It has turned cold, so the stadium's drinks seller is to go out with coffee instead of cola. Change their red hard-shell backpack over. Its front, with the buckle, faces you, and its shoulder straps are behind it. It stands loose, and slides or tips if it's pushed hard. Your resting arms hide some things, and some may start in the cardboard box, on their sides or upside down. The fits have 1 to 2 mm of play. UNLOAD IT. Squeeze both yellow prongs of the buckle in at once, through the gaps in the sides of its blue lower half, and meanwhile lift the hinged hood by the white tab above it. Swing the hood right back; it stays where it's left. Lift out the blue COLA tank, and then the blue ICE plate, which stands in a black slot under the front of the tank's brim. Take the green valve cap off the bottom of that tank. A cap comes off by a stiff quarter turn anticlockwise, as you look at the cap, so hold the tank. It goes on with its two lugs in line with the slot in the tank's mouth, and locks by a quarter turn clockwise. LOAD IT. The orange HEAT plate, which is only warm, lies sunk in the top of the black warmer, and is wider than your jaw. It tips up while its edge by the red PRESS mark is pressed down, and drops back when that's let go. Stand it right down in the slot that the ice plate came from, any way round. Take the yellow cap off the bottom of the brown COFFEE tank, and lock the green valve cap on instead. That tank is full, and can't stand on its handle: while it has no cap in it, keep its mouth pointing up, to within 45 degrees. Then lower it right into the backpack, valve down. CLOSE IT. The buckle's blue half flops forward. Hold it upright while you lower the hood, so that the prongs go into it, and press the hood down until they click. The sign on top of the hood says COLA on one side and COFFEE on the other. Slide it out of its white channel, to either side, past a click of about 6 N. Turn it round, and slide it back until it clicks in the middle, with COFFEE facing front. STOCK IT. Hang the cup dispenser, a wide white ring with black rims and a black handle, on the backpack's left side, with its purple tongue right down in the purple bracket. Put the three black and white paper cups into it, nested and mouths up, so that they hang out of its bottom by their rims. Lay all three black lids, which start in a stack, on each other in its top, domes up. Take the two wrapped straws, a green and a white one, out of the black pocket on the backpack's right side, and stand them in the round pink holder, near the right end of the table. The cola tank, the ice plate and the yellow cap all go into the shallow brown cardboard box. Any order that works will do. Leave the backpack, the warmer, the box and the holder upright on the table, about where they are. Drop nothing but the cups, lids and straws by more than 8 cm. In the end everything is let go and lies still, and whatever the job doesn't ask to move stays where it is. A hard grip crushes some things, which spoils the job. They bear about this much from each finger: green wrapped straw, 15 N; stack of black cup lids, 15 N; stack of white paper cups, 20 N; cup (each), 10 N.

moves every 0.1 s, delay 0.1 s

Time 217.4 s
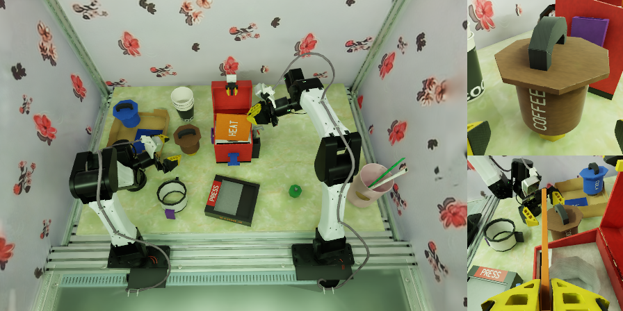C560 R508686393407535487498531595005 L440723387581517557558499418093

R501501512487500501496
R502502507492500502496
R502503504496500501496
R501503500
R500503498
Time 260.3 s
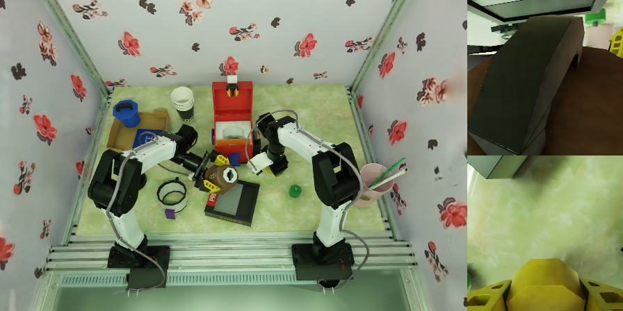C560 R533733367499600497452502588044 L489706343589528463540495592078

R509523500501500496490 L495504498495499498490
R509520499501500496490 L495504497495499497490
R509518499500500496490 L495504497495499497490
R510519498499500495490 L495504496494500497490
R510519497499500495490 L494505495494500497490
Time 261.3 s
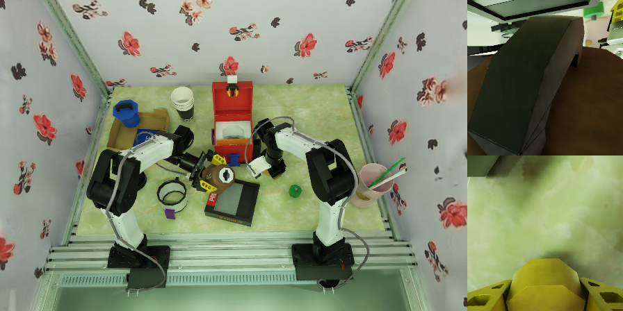C560 R532740369498600499452500588044 L486704343590525464540490591078

R512509494498500495490 L495510494491499498490
R510508495498500495490 L496510494490499498490
R507505497499500497490 L497510494490499499490
R505502499 L497511495490499499490
R504502499 L497511495490499500490
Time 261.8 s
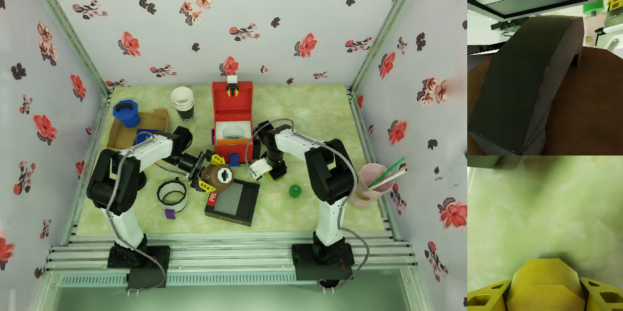C560 R534741367501600498452502588044 L486705343590523463539490591078

R504502499 L497510495491499500490
R504502499 L497506496493499500490
R504502499 L499501498497500500490
R504502499
R504502499
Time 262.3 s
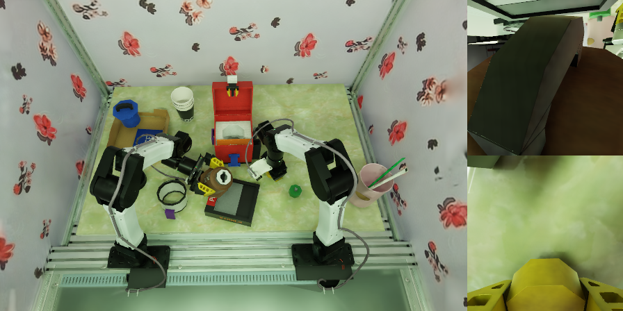C560 R534741367501600498452502588044 L485707341591520462539497592078

R504502499
R504502499
R502500500500500499522
R501499501500500500522
R501499501500500500519
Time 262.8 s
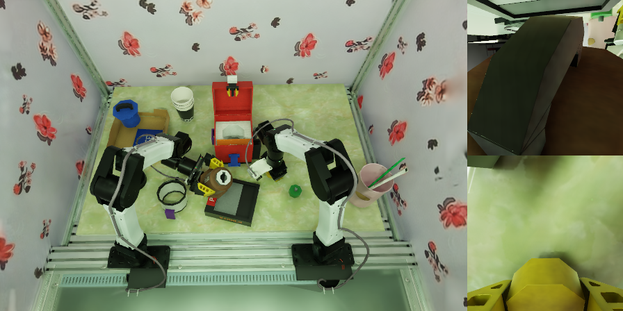C560 R534741367502600498452502588063 L485707341590520462539497592078

hold
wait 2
R499491500
R499482500
R501466497501499501500
R503451494502499502500
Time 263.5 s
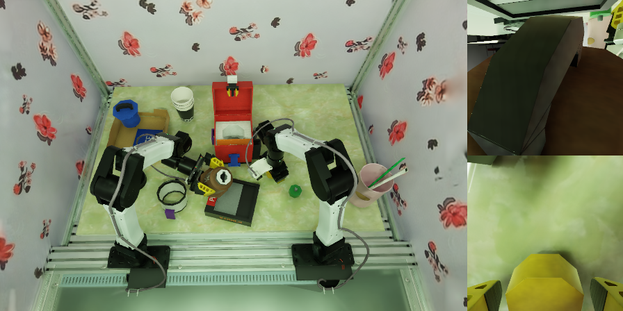C560 R534740368502600498453503588064 L485707341591520462539497592078

R518443483506499506500
R532439474510498509500
R543451471508501507500
R542468471503502504500
R537482476500503503500
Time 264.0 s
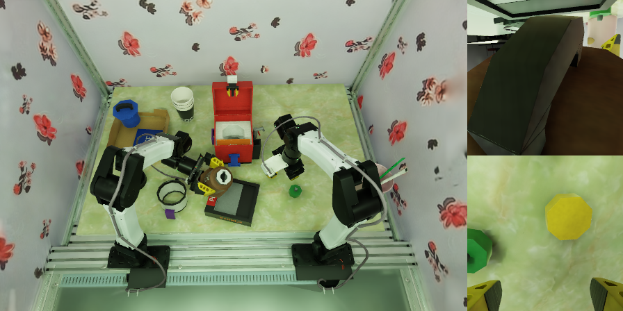C560 R548722364497599511456489589064 L485707341591520462539497592078

R523491480498501502500
R519497476497505504500
R514502474497508505500
R516506472497510505500
R509500482499508505500
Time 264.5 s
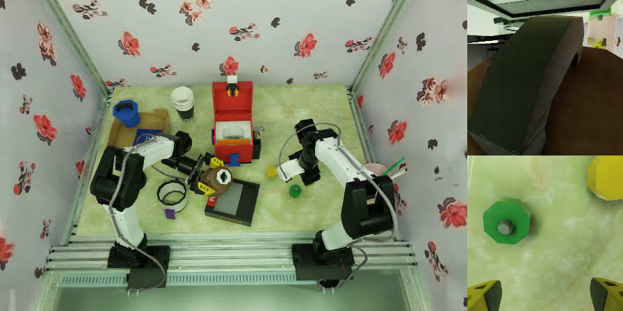C560 R560725355499600505465495593064 L485707341591520462539497592078

R495499488500507504500
R486499491499506503500
R483502489498506502500
R484502490498506501500
R487503490498507501500
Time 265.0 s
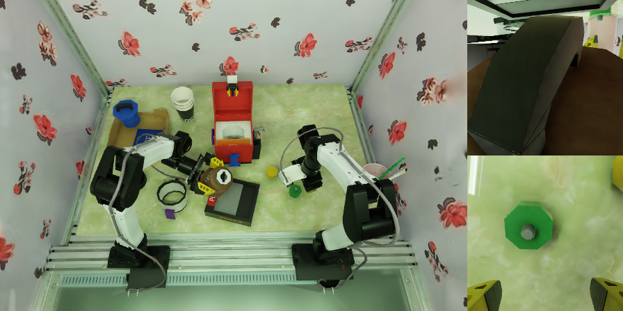C560 R558727352499600502470497595064 L485707341590520462539497592078

R490503490497507500500
R491504491497507499500
R491504491497506499500
R493505491496506499500
R495503492497505499500
